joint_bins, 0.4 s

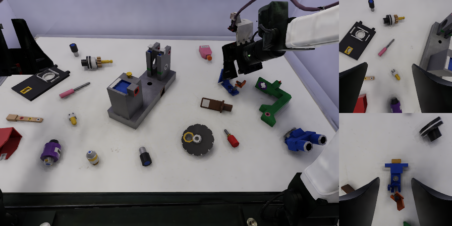R joints 0 103 65 -11 -16 -19, 444 -267 69, 64 28 -71, 42 -91 2, 63. L joints 3 52 41 -14 12 -3, 315 284 201, 90 -16 -41, -12 -99 12, 90. Camera -85 -25 483, 64 -4 -76, -3 -100 3

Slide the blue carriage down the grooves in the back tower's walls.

129 137 132 133 126 127 174 128 128 128 128 128 128 254
